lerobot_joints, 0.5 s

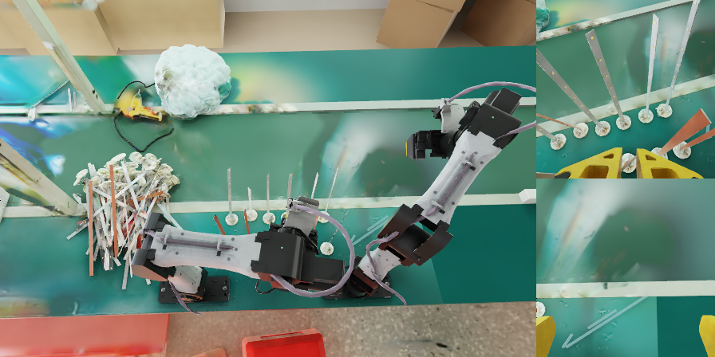R joints -41 90 109 -88 -18 -37, 273 -403 296, 46 1 -89, -1 -100 -2, 94. L joints -100 87 93 -92 -54 -78, 89 -45 294, 80 -18 -58, -28 -96 -9, 8. Camera -183 17 980, 49 0 -87, -2 -100 -1
{"right_j1.pos": -41.3, "right_j2.pos": 90.0, "right_j3.pos": 108.6, "right_j4.pos": -87.7, "right_j5.pos": -17.8, "right_j6.pos": -36.7, "right_grip.pos": 100, "left_j1.pos": -99.8, "left_j2.pos": 87.1, "left_j3.pos": 93.4, "left_j4.pos": -91.5, "left_j5.pos": -54.2, "left_j6.pos": -78.0, "left_grip.pos": 8}

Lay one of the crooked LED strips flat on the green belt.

{"right_j1.pos": -41.3, "right_j2.pos": 90.0, "right_j3.pos": 108.6, "right_j4.pos": -87.7, "right_j5.pos": -17.8, "right_j6.pos": -36.7, "right_grip.pos": 100, "left_j1.pos": -100.0, "left_j2.pos": 88.1, "left_j3.pos": 98.9, "left_j4.pos": -93.6, "left_j5.pos": -54.0, "left_j6.pos": -77.5, "left_grip.pos": 0}
